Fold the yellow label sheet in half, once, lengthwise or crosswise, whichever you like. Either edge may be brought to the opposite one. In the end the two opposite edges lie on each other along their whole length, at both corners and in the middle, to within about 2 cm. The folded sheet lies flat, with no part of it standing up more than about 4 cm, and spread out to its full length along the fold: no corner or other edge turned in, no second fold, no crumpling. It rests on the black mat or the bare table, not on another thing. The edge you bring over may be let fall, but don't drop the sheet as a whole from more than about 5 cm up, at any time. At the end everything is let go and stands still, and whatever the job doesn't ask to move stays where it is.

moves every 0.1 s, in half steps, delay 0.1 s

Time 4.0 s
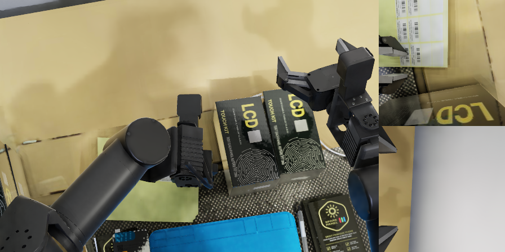C572 R552721362468529590595502532107e588717230 L505781311509600500600491500030e453690257

L501508502501500502470
L501502502501500502470
L502500499500500500482
L502500499500500500492
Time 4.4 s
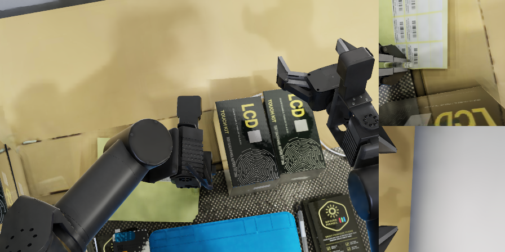C572 R552721362468529590595502532107e588717230 L505782311509600500600491500009e454690257

L502502499500500500492
L502502499500500500492
L501484497
L499466498
L488438503
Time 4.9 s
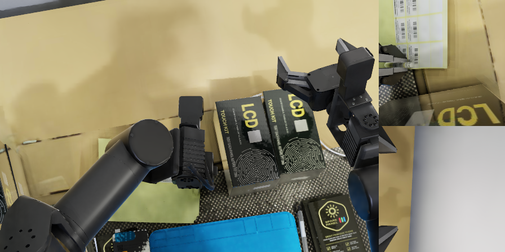C572 R552721362468529590595502532107e588717230 L505780311508600500600492499009e453690257

L476418504
L454414507
L436418509
L426440509
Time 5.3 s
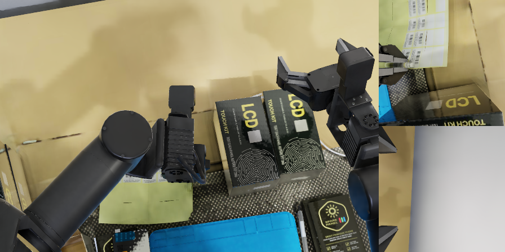C572 R552721362468529590595502532107e588717230 L499765310509600499600491499009e443688255

L428458508e441468494
L434468506e449466496
L428480508
L424490506
